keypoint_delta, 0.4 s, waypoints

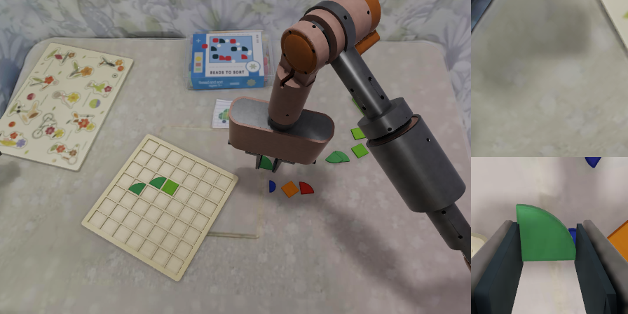R 43 524 231, -6 100 1, 97 6 -23, 24. L -491 491 225, -1 100 -1, 76 1 65, 78. Camera 582, -3 91 42, 100 3 0

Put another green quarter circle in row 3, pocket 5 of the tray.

R385495461484494509470501497 L500500500500500500500500500
